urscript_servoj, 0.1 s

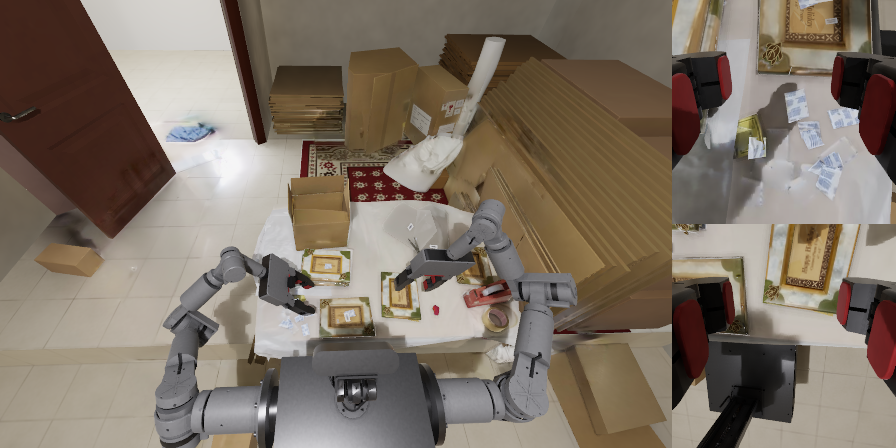R joints 1 56 47 -88 88 125 52, 416 -297 259, 13 16 -98, 2 -99 -15, 106. L joints -139 -68 136 -105 -69 90 25, 439 129 116, 3 -53 -84, -100 1 -4, 106. Camera -81 49 1256, 64 -4 -77, -4 -100 2
servoj([0.0164, 0.9859, 0.8184, -1.5349, 1.5310, 2.1859, 0.9115]) # right
rq_move(0) # right
servoj([-2.4206, -1.1913, 2.3774, -1.8379, -1.2042, 1.5767, 0.4429]) # left
rq_move(0) # left

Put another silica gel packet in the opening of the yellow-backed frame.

servoj([0.0144, 0.9934, 0.8145, -1.5292, 1.5301, 2.1874, 0.9079]) # right
servoj([-2.4186, -1.1888, 2.3756, -1.8323, -1.2078, 1.5776, 0.4511]) # left
